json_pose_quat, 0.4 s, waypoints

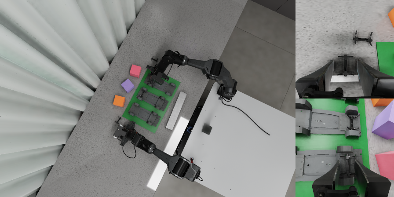R 466 -112 35, 18 51 -84, 98 -1 20, 29. L 487 255 13, 52 -1 -86, -3 -100 0, 48. Camera 364 188 1327, 6 -14 -99, -89 -45 1
{"right": {"position": [0.466, -0.112, 0.035], "rotation": [0.117, -0.663, -0.695, -0.254], "gripper": 0.029}, "left": {"position": [0.487, 0.255, 0.013], "rotation": [0.003, 0.963, -0.012, 0.267], "gripper": 0.048}}

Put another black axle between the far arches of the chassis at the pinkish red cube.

{"right": {"position": [0.464, -0.112, 0.028], "rotation": [0.123, -0.664, -0.695, -0.246], "gripper": 0.041}, "left": {"rotation": [0.003, 0.964, -0.009, 0.264], "gripper": 0.020}}
